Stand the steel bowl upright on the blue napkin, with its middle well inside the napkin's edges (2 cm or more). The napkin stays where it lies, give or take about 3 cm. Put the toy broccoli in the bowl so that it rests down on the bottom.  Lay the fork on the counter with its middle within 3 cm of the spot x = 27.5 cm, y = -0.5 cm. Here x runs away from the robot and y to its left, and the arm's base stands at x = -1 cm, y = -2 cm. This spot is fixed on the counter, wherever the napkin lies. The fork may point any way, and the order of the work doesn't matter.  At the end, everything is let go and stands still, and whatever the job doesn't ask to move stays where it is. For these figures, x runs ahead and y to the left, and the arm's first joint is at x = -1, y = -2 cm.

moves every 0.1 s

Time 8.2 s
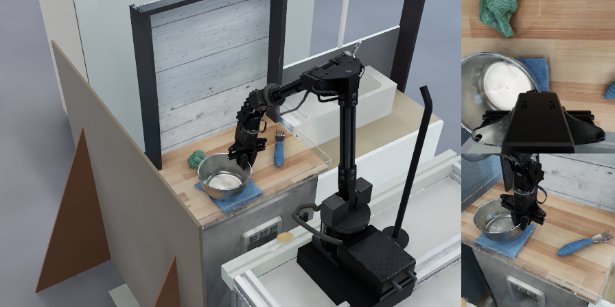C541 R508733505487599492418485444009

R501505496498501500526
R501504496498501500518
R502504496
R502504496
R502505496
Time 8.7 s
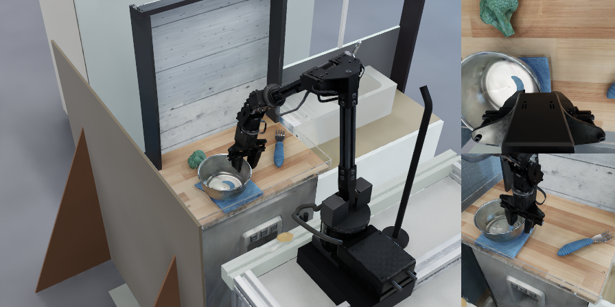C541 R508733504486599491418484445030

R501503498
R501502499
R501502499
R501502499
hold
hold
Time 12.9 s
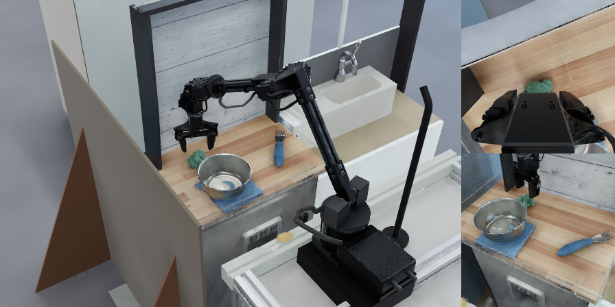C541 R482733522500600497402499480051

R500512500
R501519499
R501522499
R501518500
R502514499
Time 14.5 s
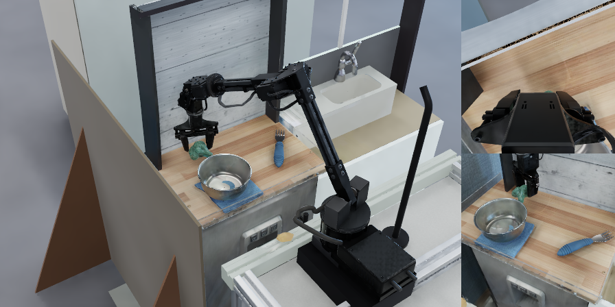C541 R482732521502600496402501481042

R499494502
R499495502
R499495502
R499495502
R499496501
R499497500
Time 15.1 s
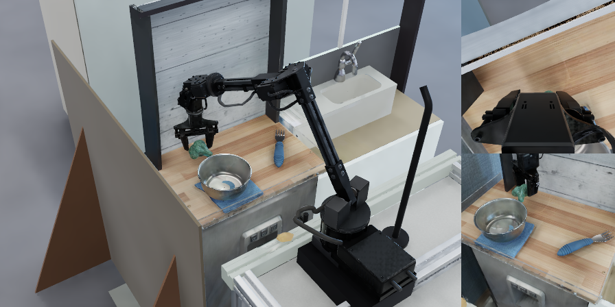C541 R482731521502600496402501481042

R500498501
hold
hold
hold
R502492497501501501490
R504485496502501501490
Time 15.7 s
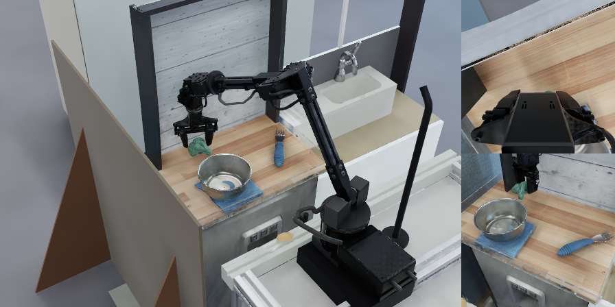C541 R482728522500600498402499482042

R512483486504503501490
R519486476505504500490
R516491477504502500490
R516498478505502501490
R521506475506504501490
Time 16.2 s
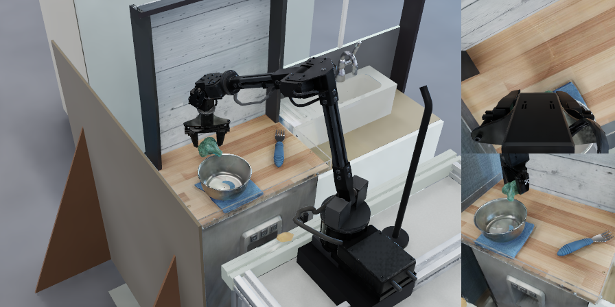C541 R488722513499600506401500488042

R521508473504503500490
R516512479504502500490
R513518484504502500490
R511519486502501500490
R508513490501501500490
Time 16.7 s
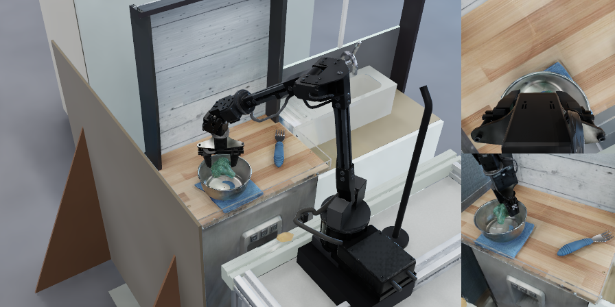C541 R496729503500599514400501495042

R505511493
R504512495
R504512496
R504512496
R503511497
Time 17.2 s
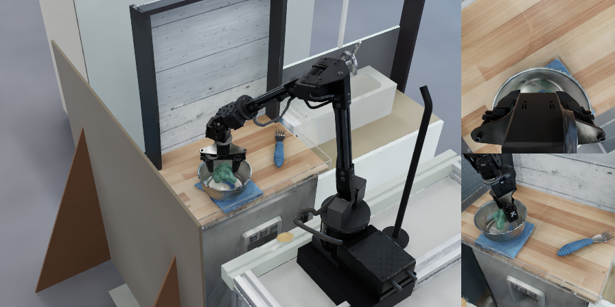C541 R497732502498599516400499495042

R503512497
R504513497
R503513497
R503510496499499498514
R503507496499499498511
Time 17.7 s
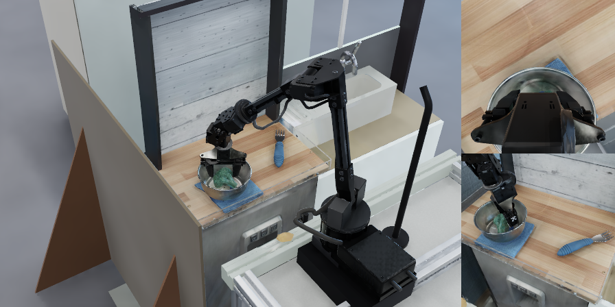C541 R497735502498599516400499495046

R503506497499500499508
R504506498
R503505498
R503505497
R503504498
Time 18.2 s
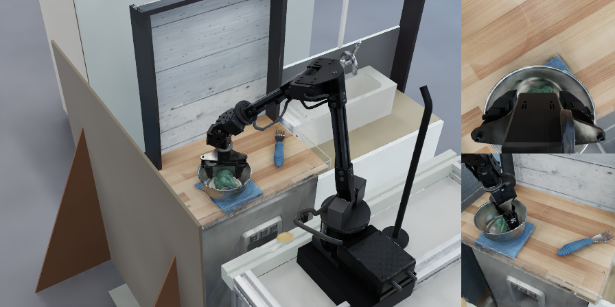C541 R498735502499599515400500495050

R501502499
hold
hold
R500490499
R500479498
R505472501
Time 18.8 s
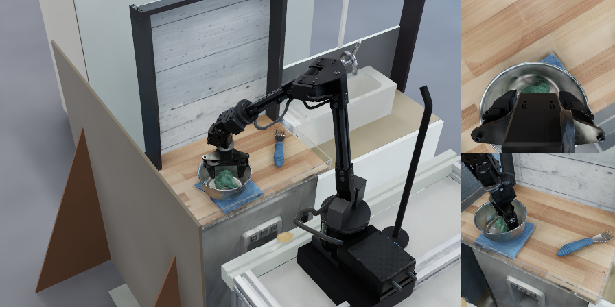C541 R499733501502599514400503494050

R509466506
R517474515498503502491
R523484523496505502491
R527489527496506502495
R517490520498505503500
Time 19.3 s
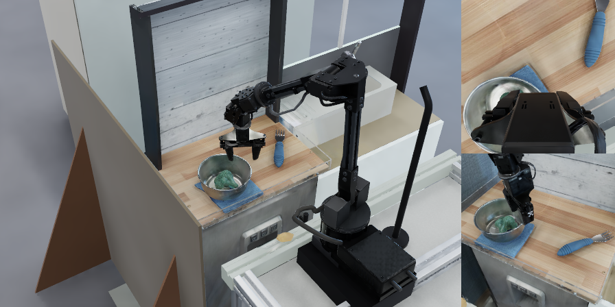C541 R509726507502600509400503495043

R518493520498505502500
R522497523497504502500
R527499527496506502500
R519499520497505501500
R518504519497505500500
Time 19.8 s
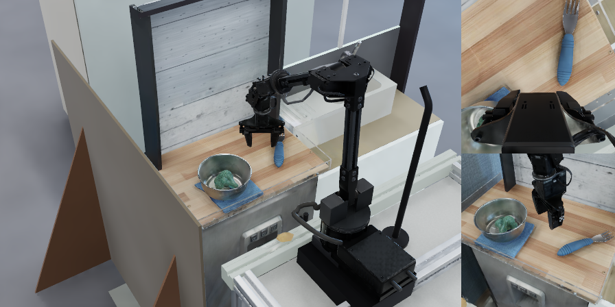C541 R519725517501600505400501499043

R520507521496504501500
R521508522496505501500
R519507518496505501500
R510503510497503501500
R506505507
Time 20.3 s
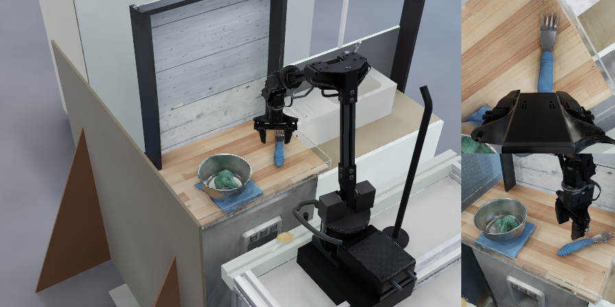C541 R528729523502600499400502502043

R504508507
R504509507499502501500
R503506507
R503505506
R502504506
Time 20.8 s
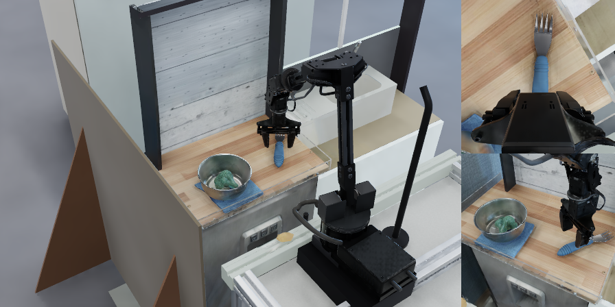C541 R530734524502600497400503503043

R502504506500502502500
R503505506
R502503506
R501500505
R500499504
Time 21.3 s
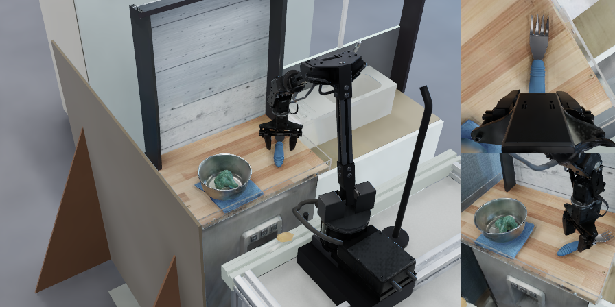C541 R531736525502600496400502503043

R499498504
R499498503
R499498503
R499498504
R500498503
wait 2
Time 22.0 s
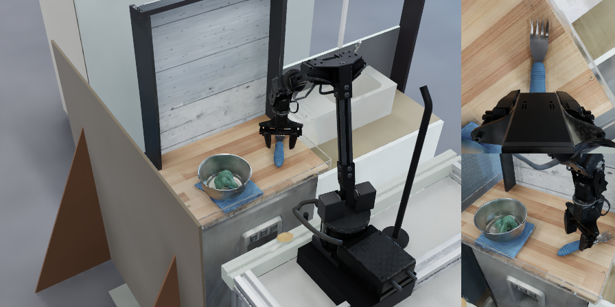C541 R531736526501600497400501504043

hold
R500508499
R500516497
R500519496
R500517497
R501511495498500499460
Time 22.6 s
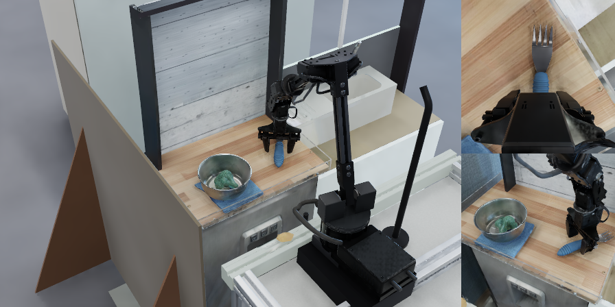C541 R530741528500600500400500505035

R501505495498500499460
R501502496498500499473
R501502496498499499479
R501502496499499499479
R500502497499500500479
R501493497
R501485497
R500476498
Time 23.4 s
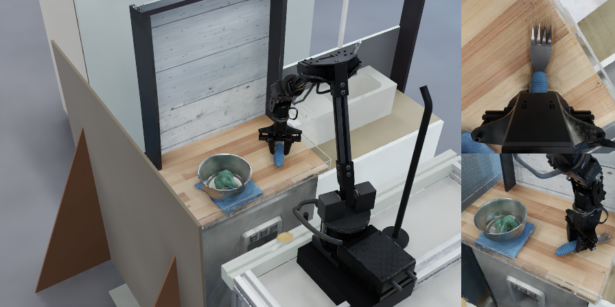C541 R531741527500600497400501505022

R499469501
R499477503
R500490503
R499495503
R499495503
R499495503
R500495504
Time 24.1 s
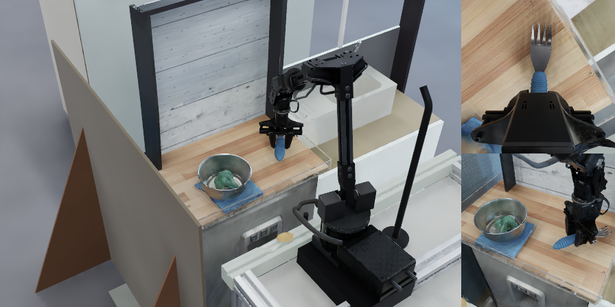C541 R531734525500600496400500505022

R500496502
R500498501
hold
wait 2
R498501496500496500490
R495503491500493500490
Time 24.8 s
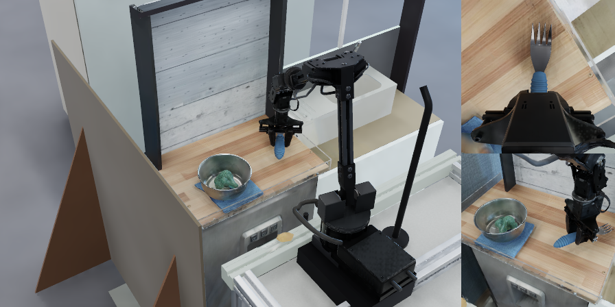C541 R531733526500600497400500503022

R495504489500487499490
R496503490500482500490
R495504489500481500490
R496504490500482500490
R495504490500481500490
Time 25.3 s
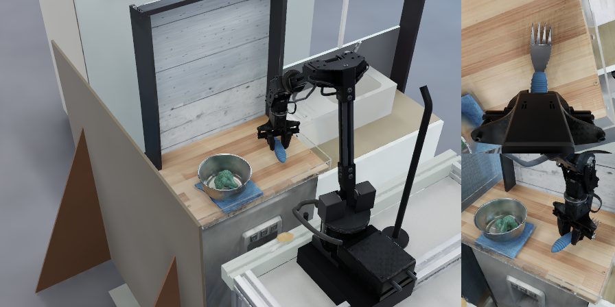C541 R529734523501600498404500473022

R496504489500481499490
R496505489499481499490
R495505489499481500490
R496505490500482500490
R496505490500482500490
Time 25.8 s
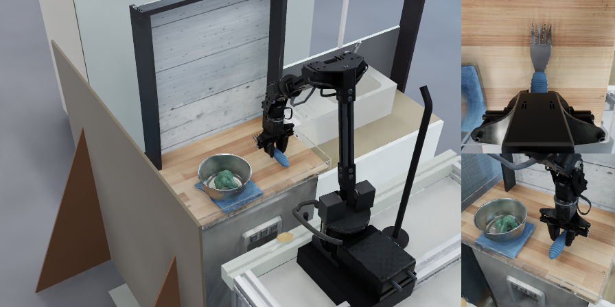C541 R527735520502600498417501445022

R495506491500481500490
R496507491500481500490
R496507490499482500490
R496508490499482500490
R496509491499482501490
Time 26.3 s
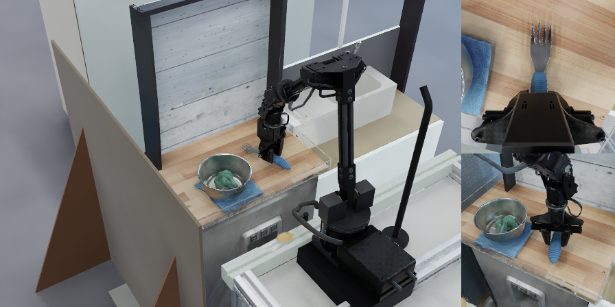C541 R524737517503600500443501418022

R497509490499482500490
R498507493499490500490
R499508494499496500490
R499510494
R499511493
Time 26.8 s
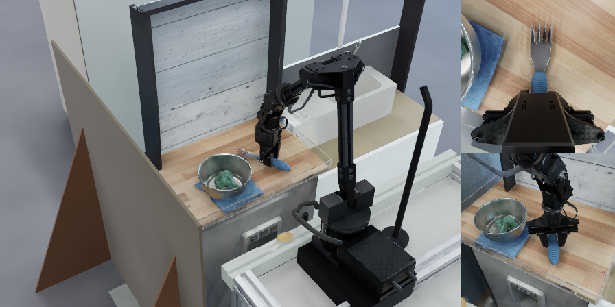C541 R523739516502600502455502411022

R499512493498498499490
R499511493
R500508494498499499514
R500506495498499500513
R500505495498500500510
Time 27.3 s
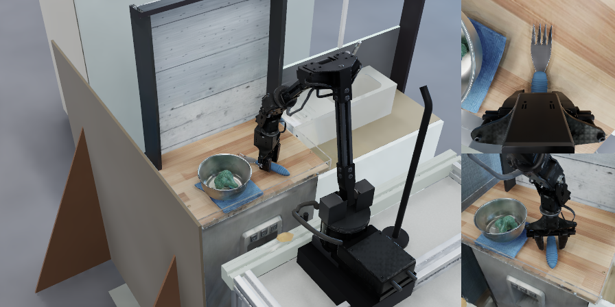C541 R522740515502600501456502410032

R501505496
R501505496
R500504496
R500502498
hold
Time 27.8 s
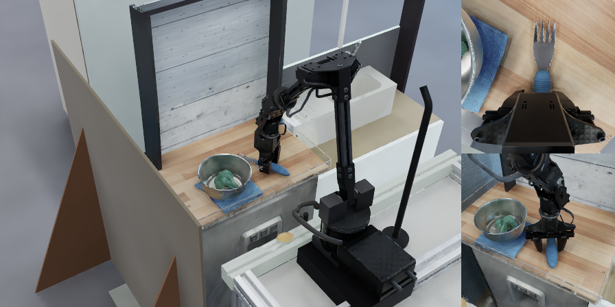C541 R523742514502600500456501410033

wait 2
R500493500
R500486500
R502473503
R503461507
R506455514503500501519
R507453519504499501519
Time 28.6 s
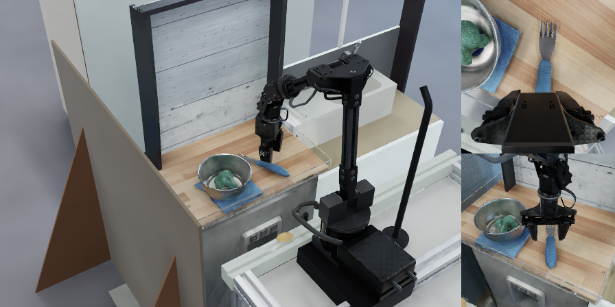C541 R523729513502600495457497410046

R509460517504500500510
R508467514503501500500
R505480509
R504490506
R503495503
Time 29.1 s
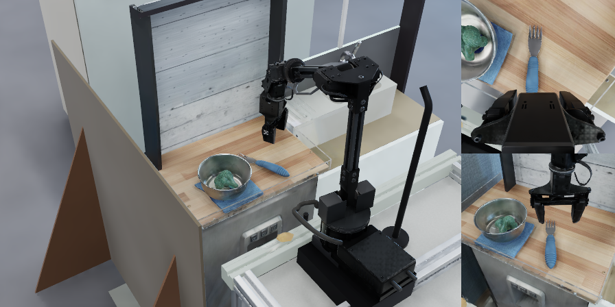C541 R525719517501600496457497410051

R503495503
R503495503
R503495503
R502496503
R501498502
hold
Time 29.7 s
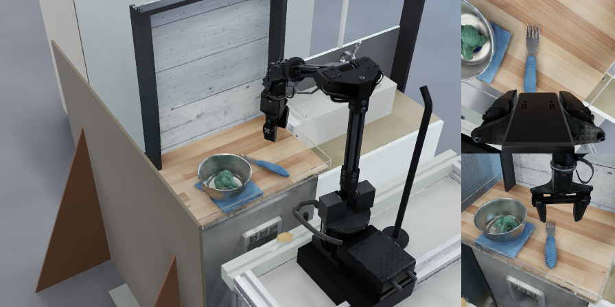C541 R526719518502600498457499410051

hold
hold
hold
hold
hold
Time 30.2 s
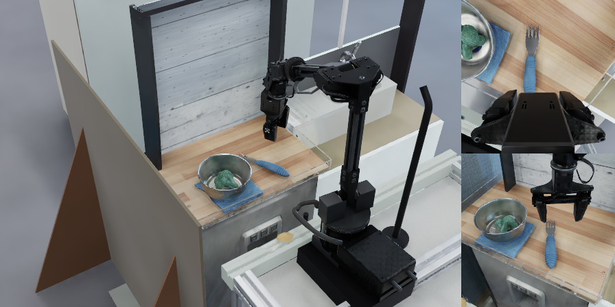C541 R526718518502600498457499410051

hold
hold
hold
hold
hold
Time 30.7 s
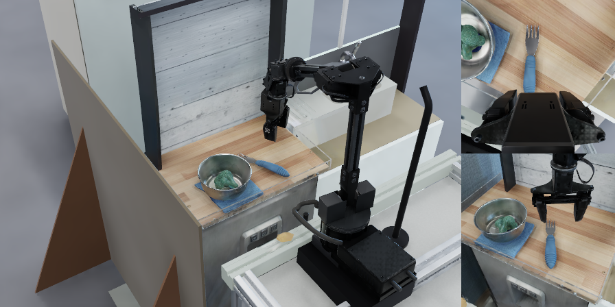C541 R526718518502600498457499410051

done
